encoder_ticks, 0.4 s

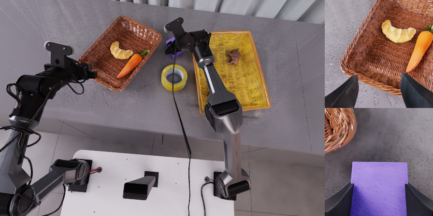R joints 22 141 -136 7 56 -20, 563 -48 57, 49 30 -82, 61 -79 8, 50. L joints -1 71 -65 -4 46 3, 343 270 191, 70 -5 -71, -8 -100 -1, 49. Camera 20 -30 771, 32 2 -95, 9 -100 1
2298,3647,503,2123,2690,1817,50,2032,2857,1313,2000,2568,2079,49

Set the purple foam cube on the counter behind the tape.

2300,3641,535,2124,2670,1818,74,2032,2857,1313,2000,2568,2079,49
